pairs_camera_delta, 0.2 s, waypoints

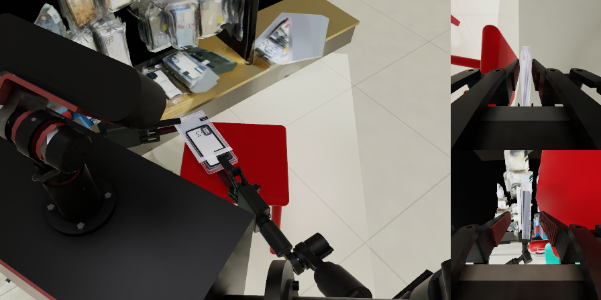R -9 50 1178, -49 -63 60, -1 69 73, 54. L -161 -83 1297, 95 -20 22, 2 -68 -73, 21. Camera 1433, 0 -61 -79

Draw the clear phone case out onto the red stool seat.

R: position x=+0 y=+1 z=+0 rotation rx=+0.0 ry=+0.2 rz=+0.2 grip=+2 | L: position x=+2 y=-1 z=-2 rotation rx=-0.1 ry=+0.1 rz=+0.0 grip=-8
